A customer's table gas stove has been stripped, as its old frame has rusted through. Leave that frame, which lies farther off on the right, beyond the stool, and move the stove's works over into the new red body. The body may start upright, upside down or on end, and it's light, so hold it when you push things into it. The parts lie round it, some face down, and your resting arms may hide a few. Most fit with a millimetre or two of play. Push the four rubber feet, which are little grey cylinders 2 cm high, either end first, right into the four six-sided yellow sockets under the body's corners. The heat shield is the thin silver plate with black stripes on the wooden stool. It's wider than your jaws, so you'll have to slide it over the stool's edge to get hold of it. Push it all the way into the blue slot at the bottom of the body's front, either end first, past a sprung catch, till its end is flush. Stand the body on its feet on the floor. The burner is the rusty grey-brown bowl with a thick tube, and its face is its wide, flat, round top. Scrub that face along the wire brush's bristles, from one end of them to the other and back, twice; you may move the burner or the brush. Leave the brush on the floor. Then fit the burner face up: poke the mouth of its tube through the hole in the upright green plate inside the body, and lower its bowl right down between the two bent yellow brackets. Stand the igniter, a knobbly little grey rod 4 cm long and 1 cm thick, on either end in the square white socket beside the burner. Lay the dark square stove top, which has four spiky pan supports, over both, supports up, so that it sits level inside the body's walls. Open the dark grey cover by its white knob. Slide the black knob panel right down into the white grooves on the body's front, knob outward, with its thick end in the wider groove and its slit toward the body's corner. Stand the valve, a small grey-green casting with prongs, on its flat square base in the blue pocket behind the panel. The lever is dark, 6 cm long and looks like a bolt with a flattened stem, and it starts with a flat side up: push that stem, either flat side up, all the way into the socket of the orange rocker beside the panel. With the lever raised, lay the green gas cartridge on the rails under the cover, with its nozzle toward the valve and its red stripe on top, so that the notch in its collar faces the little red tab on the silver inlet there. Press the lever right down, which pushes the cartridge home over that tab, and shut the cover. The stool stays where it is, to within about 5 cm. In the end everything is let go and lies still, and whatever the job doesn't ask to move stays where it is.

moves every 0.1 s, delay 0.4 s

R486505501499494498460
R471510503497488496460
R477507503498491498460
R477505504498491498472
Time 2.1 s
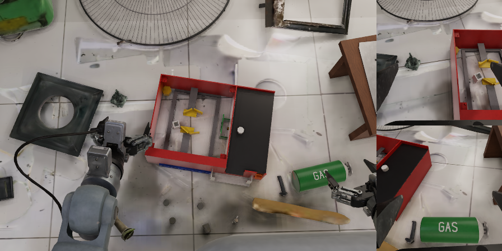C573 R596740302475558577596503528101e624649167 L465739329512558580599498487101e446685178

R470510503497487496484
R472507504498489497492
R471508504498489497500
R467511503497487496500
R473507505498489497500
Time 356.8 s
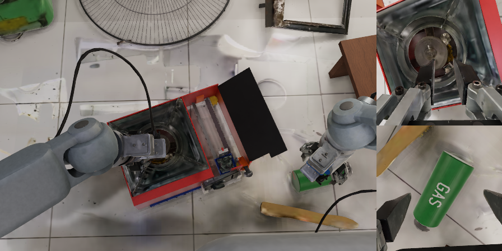C573 R588768300505599487435513574086e640630276 L480749309529594519508518402022e390651241

R499508503501512499500
R500508503501511499500
R500507502500512499500
R500507503500512498500
R500505504501508499500
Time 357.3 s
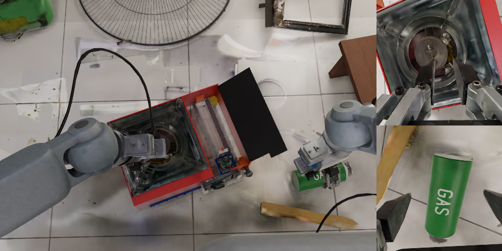C573 R588773300504599486460515591086e639636275 L480749309529594519508518402022e390651241

R499502503501503500500
R500500503
R500500503
R500500502
R500500502
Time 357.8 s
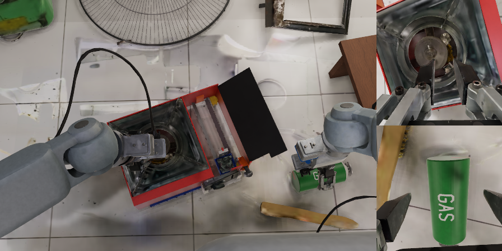C573 R588776300504599485477515596086e639639274 L480749309529594519508518402022e390651241

R500500503
R500500503
R500499502
R499499502
R499499502
R499500503
R499500503
R499499502
R499499502
R499499502
R499500503
R499500503
R499500502
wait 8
R500512499501500500500
R500521498502500500500
R501522495502500500500
R502518496
R502515497
R502513498
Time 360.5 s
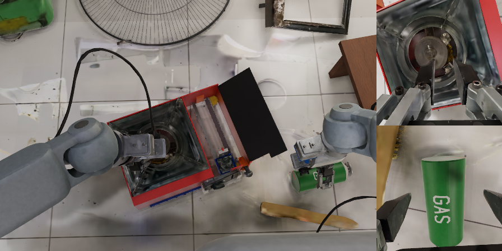C573 R587779301503599487477513596086e638640274 L480749309529594519508518402022e390651241

R502510498
R501509498
R500508498
R501508498
R501507498
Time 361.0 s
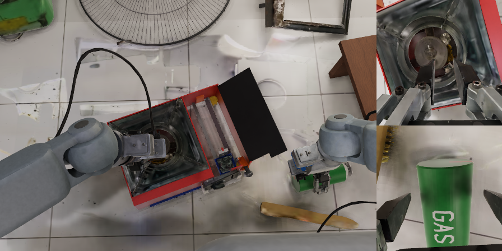C573 R588787300503599489477512597086e636645274 L480749309529594519508518402022e390651241

R501506499
R500503499499500501460
R500501499500500500460
R501500500500500500460
R500500499500500500460
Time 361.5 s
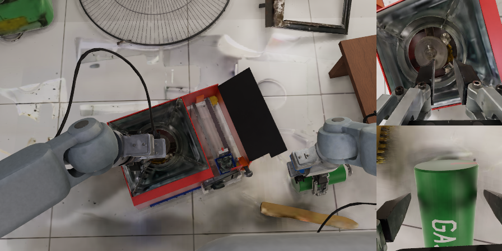C573 R588791300503599489477512597086e635647274 L480749309529594519508518402022e390651241

R501500500500500500460
R501500500500500500460
hold
hold
hold
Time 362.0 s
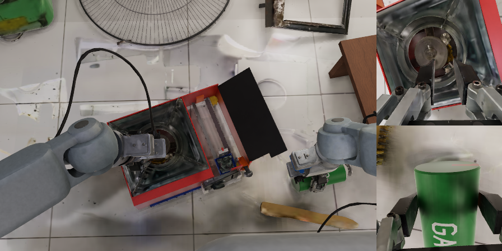C573 R588791299503599489477512597064e635647274 L480749309529594519508518402022e390651241

hold
R500485500
R500470499
R497467502
R489468501505497501490
R485466498508495501490
R482468495507494501490
R477470494510492501490
R474470495513491501490
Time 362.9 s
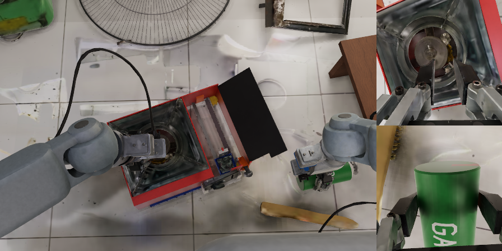C573 R588782300503599490478511597064e639642272 L480749309529594519508518402022e390651241

R478478491508493502490
R477478492509493502490e509503482 L512495505497498498540
R478474497513492501490e514532444 L525491509493495496540
R477479490509495502490 L524490511495496496540
R476478491510495502490e505533446 L520491512495495498531
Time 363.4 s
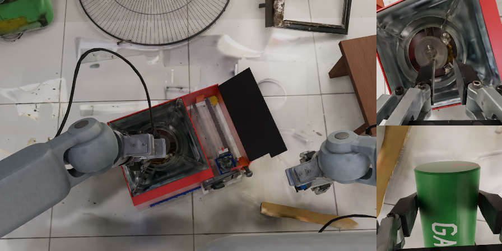C573 R580768298503600507467494594064e644637266 L480749309529594519508518402022e390650242

R475474495513493502490 L524490510493494498520e508450565
R478481494508495503490 L514492512496497500510e509466545
R477483496509494502490 L514492514496498499500
R476480505514491501490e496515478 L525491510492495496500
R478485499508494502490 L521492510496496497500e513486526
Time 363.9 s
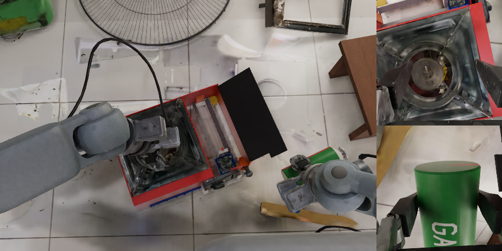C573 R572757298501596528455475586064e648648247 L491745311536593511517505402076e392645255

R480489502508494502490 L517493511497496498500
R476486514514492501490e493515487 L524491509493495496500
R480491506509494501490e493516483 L521491510496497497500
R480495507508495502490 L519491513496496497500e514490520
R477493520514492501490 L526490510492494496500e518491522
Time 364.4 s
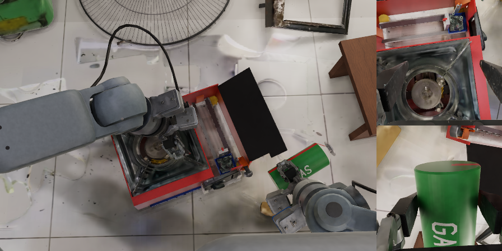C573 R562750298495590544446461574064e647654236 L501740315539592505524495403082e398635273

R481495514509494501490e491516487 L520492510496497497500
R483500512508494500490e489518482 L518493511496497497500
R480498524513493501490 L525491510493495496500e517495518
R484499518510495501490 L522492509495496497500e516489518
R486500515509495500490e488515487 L517493511497497498500
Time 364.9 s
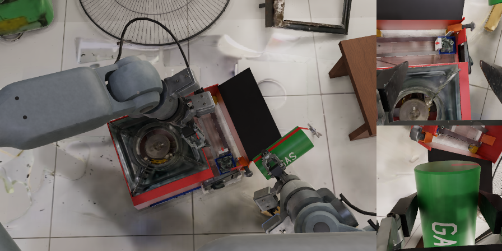C573 R552745305487578561438446557064e644660231 L513735319546589498531482407082e405632282

R482498518510494500490e486517483 L517494509495496497500
R484499518509495501490 L521492508495496496500
R493499512506498500490 L512496505497498498500e512486512
R493498510505498500490e492509490 L511497503497498499500e513481514
R490497510506497501490e490510488 L508497506498498500500
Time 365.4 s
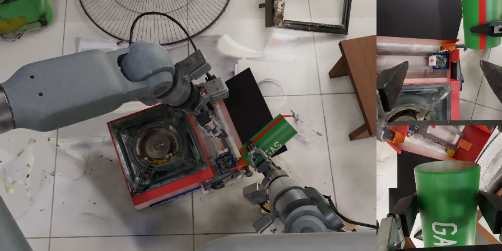C573 R543745313479567572433437539064e639668225 L523732323551586493537471411082e411630289

R491498510505497501490 L509497505498498499500
R494499509504498500490 L508497504498499499500e510487509
R494496509504498500490e492507493 L508497503498499499500e512482511
R493495509504498501490e492507490 L506498503499499499500
R495497507504499501490 L505499502
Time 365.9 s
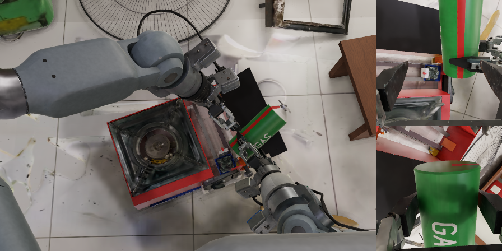C573 R538745318475559577431433528064e634673220 L529729325555583490540464415082e417626293

R495498507504499500490 L507498502498499499500e511486508
R495498506503499500490 L506498501e514481510
R496497504 L501500502
R498495504e497502495
R498495503e497502495
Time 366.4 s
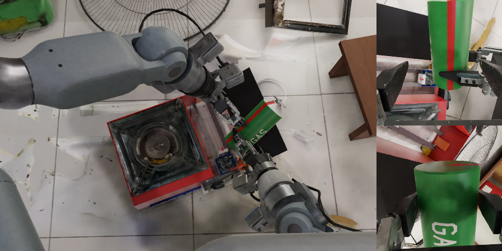C573 R535745322472554579430432522064e631675218 L533727326557581489541460418082e420622296

R499496502
R498496502
R498496502
R498496502
R499496502
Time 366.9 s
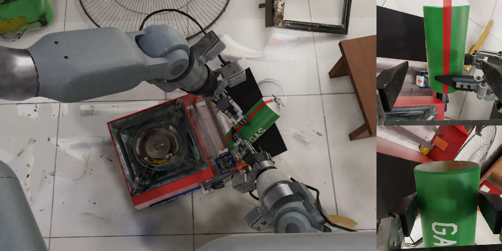C573 R535745322471553580430432520064e630676217 L534727327557581489541460418082e423618299

R499497502
R499498501
R499498501
hold
hold
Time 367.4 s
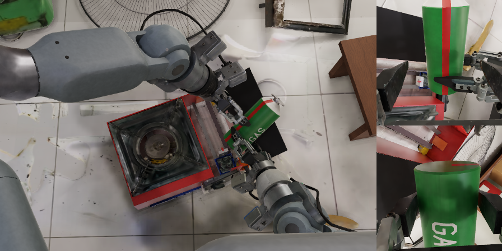C573 R535745322471553580430432520064e630676217 L534727327557581489541460418082e424618299

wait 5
L505510496499501499500
L510519493498501499500
L510522490497501500500e518506509
L508518494e518500509
L506514498
L505512499
L505510498
L504509498e511497505
